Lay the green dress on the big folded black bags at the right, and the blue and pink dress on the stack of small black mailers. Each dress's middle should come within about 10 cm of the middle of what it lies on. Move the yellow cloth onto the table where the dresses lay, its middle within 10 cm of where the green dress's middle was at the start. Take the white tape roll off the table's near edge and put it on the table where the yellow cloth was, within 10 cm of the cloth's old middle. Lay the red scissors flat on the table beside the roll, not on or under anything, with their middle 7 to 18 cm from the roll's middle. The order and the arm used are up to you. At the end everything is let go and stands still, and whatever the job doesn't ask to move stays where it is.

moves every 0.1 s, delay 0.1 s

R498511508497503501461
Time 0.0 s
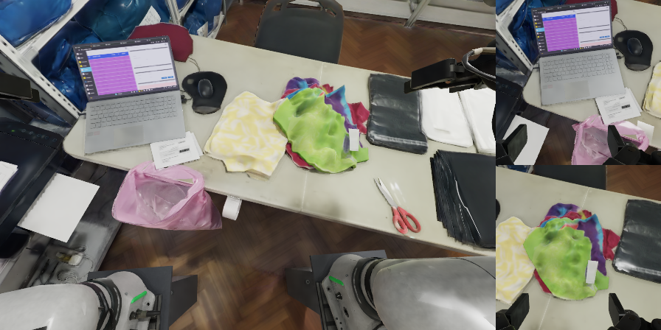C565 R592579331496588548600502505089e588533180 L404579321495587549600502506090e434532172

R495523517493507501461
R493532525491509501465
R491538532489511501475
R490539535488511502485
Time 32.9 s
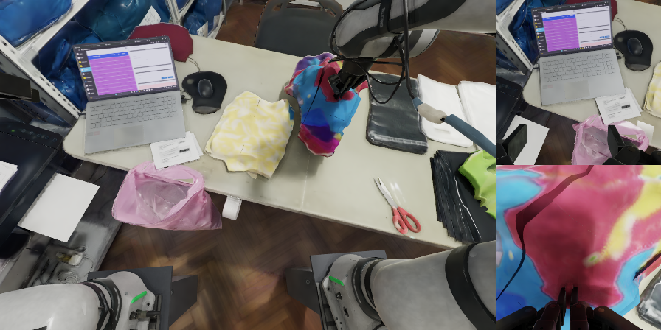C565 R584641381500600500597500525009e583513277 L404579321495587549600502506090e434532172

hold
hold
hold
hold
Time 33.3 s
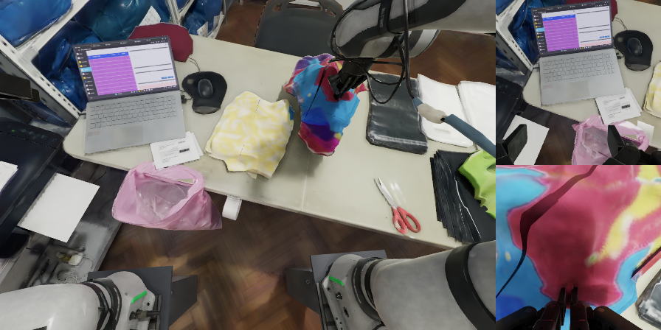C565 R584641381500600500597500525009e583513277 L404579321495587549600502506090e434532172

hold
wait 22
R512493505
R524487510
R535481513
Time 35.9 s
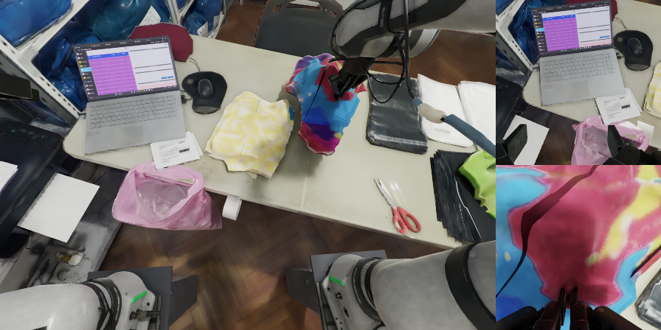C565 R585640381500600501597500524009e583513277 L404579321495587549600502506090e434532172

R542477515
R544478515
R543480515
R542485515499497500491
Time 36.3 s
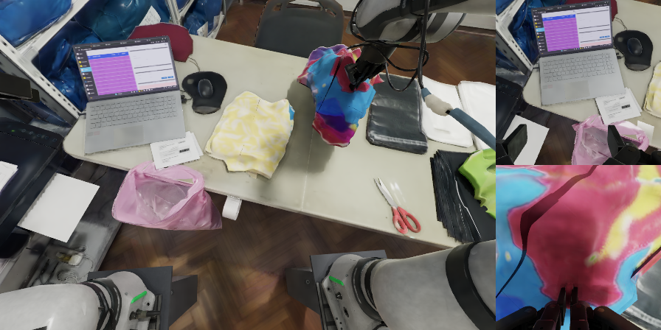C565 R597633385500600501597499523009e585513278 L404579321495587549600502506090e434532172

R542490515498496501491
R543497515498493501491
R544502516498490501491
R544507516499488501491
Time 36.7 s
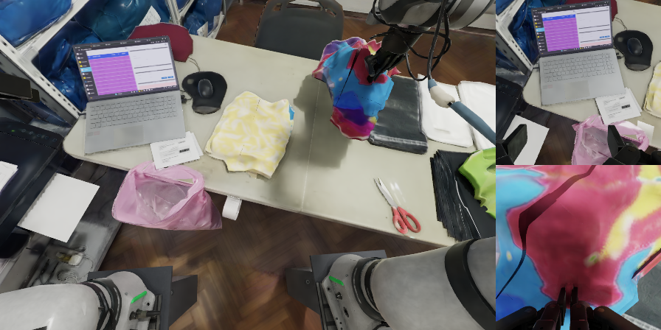C565 R610630389501600501597498526009e588515280 L404579321495587549600502506090e434532172

R543511515499488502491
R543513514499488502491
R542514514499488502491
R542515513499488502491
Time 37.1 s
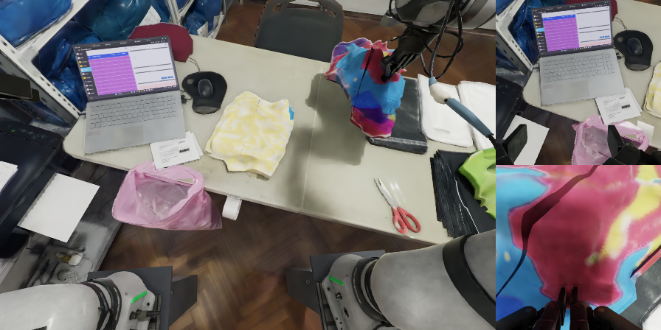C565 R624633393502600501593498536009e592518286 L404579321495587549600502506090e434532172

R541517511499488503491
R540520508499491503491
R540522505500494503491
R538525502500497503491
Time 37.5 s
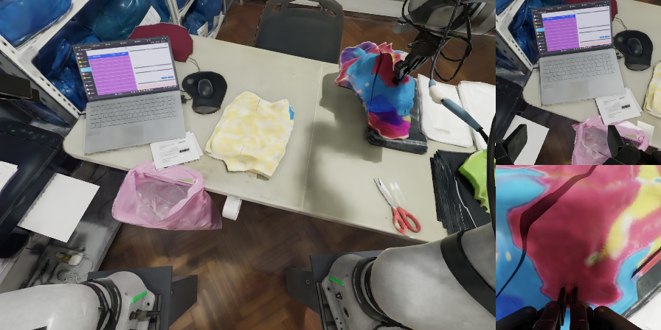C565 R637638395502600500590498544009e597523291 L404579321495587549600502506090e434532172

R537527500500498502491
R536530501501498502491
R535532502502498502491
R532533503503498502491
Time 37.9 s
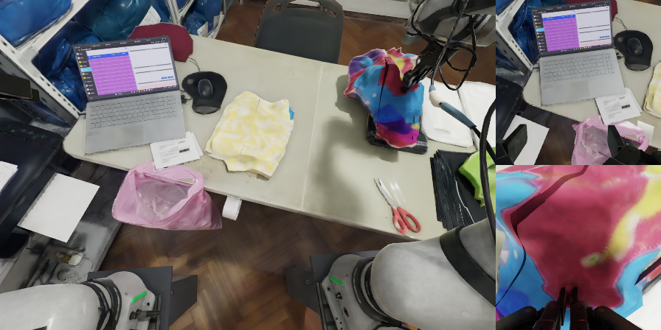C565 R649645393501600497590500544009e602528295 L404579321495587549600502506090e434532172

R528530504503498501491
R523526505503498501491
R514518506503498501491
R511516506503498501491
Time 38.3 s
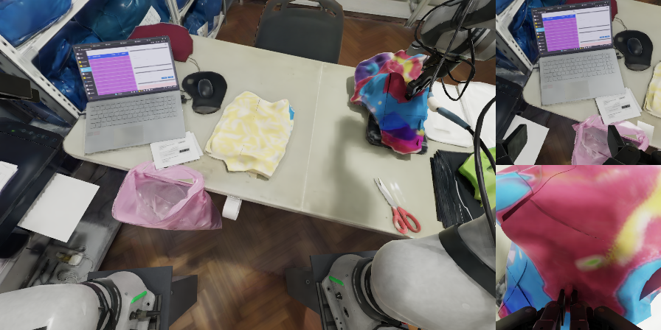C565 R657653392501600497590500544009e606532298 L404579321495587549600502506090e434532172

R509517506503497501491
R509519505503497501491
R509520505503497501491
R508520505503498501491
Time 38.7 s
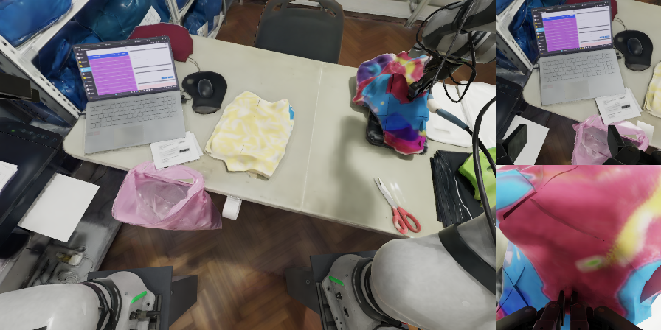C565 R659655391501600498590500544009e607533299 L404579321495587549600502506090e434532172

R507521504502497501491
R506522504502497502491
R505523504502497502491
R503522504502497502540
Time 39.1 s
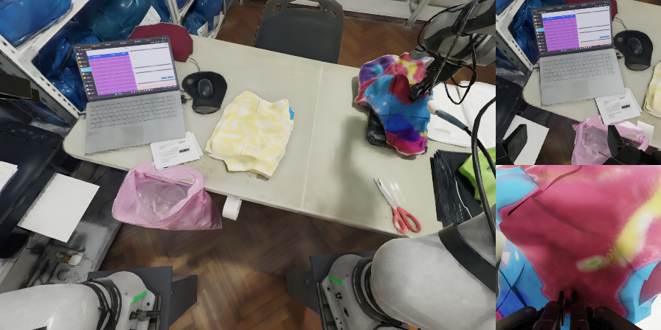C565 R662656391501600498590500544009e608535299 L404579321495587549600502506090e434532172

R501520504502497502540
R498519504502497502539
R497517504502497502529
R497514504502498502520
